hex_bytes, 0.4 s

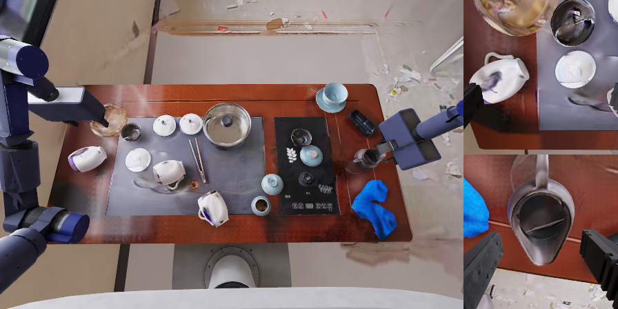R 487 670 232, 0 100 1, -25 -1 97, 48. L -413 585 291, 0 100 0, 100 0 1, 82. Base. Head 0 72. Camera 780, 0 95 32, 100 0 0

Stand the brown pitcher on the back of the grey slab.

7DB8128858007FC81F0AA800800800800800800000800800800800800
